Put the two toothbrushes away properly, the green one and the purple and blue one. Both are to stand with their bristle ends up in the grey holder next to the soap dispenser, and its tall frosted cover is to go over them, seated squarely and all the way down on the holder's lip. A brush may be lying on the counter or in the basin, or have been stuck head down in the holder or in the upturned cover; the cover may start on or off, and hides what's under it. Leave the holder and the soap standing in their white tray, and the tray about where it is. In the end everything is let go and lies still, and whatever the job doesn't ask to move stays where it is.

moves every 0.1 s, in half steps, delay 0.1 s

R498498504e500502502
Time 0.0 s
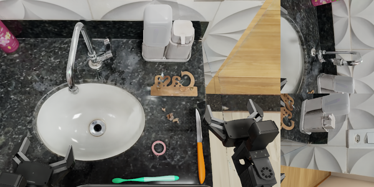C571 R554662303487526596599500513107e565646164 L440662278517528595598503481107e423619145

R487490513503500506500e501508510
R473476526509498513500e504516522
R460466536510498517500e506524537
R449454547512496519500e509530549
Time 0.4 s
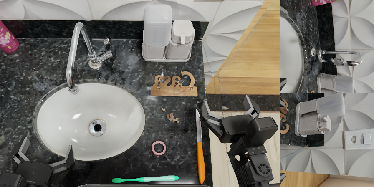C571 R551659306486522596599506513107e565648167 L440662278517528595598503481107e423619145

R434442554516494524500e512534563
R426434559515494528500e513536574
R416428558513490531500e514536586
R408418557513486531500e515532596
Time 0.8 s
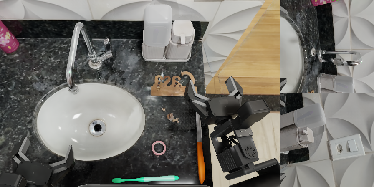C571 R537648317480510597595524518107e567655180 L440662278517528595598503481107e423619145

R400416553511484529500e516528606
R393416548507482527500e517520614
R388420539502480524500e518512622
R386424531498478520500e520500627
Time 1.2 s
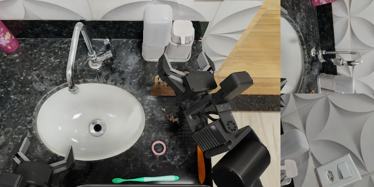C571 R517632327468500595585544528107e570659201 L440662278517528595598503481107e423619145

R385434523497476514500e520488628
R390446515493476507500e522476629
R395462508488478501500e522464629
R407476505485480492500e522452625
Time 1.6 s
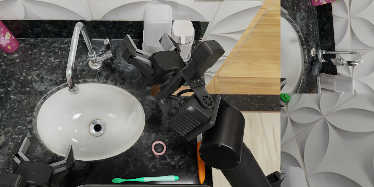C571 R494622330453503588575555537107e574657226 L440662278517528595598503481107e423619145

R419492502483482484500e521442619
R441502504482488476500e521432611
R461516506483492472500e522422603
R481522510483496468500e523416591
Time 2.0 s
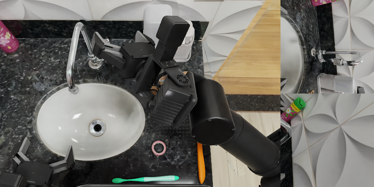C571 R479623330446523581577552537107e579645249 L440662278517528595598503481107e423619145

R504530517481502464500e522412581
R524524522484508462500e521410570
R544524526486512462500e520410558
R556518527486514462500e521412548
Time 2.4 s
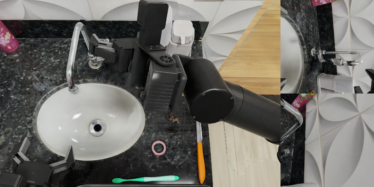C571 R480630332455546577588539528107e583630263 L440662278517528595598503481107e423619145

R568512529487516465500e518414538
R572502529491518469500e517420530
R576500527491520471500e516428522
R570494523491518473500e513436515
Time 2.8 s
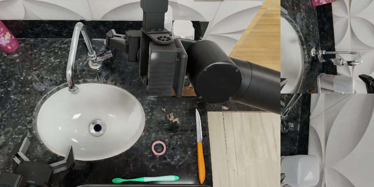C571 R495635337480565574598515513107e587612272 L440662278517528595598503481107e423619145

R564490520494516477500e511446511
R553488515496514483500e512456505
R541492510497510488500e508468503
R523492508499506494500e506482501
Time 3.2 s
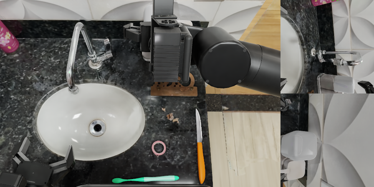C571 R507634340498570571600501502107e589602274 L440662278517528595598503481107e423619145

R510496503e502492500
R504498502
hold
hold
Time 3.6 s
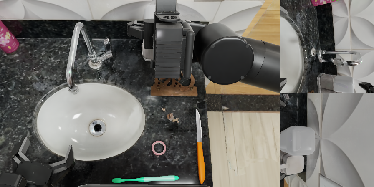C571 R509633341500571571600500500107e589600274 L440662278517528595598503481107e423619145

hold
R503512512500500500489
R502524524500500500489
R502542540500500500492
R499556552e483496510
R502554546e483492510
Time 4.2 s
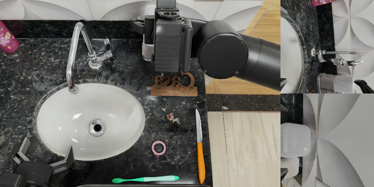C571 R509639348500570571600501500096e588601274 L440662278517528595598503481107e423619145

R504538539
R500522524
R499514512
R498508504
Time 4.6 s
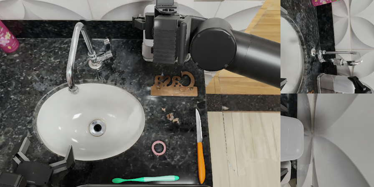C571 R510645355500570571600500499096e585600276 L440662278517528595598503481107e423619145

R498504500
R496502500
R496502500
R498502498
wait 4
R500500500500502500460
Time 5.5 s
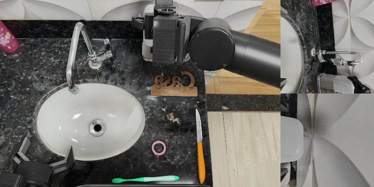C571 R509646355500570571600500500096e585601276 L440662278517528595598503481107e423619145

R500500500500502500460
R498500500500500500460
R498500500500500500460
R500500500500500500460
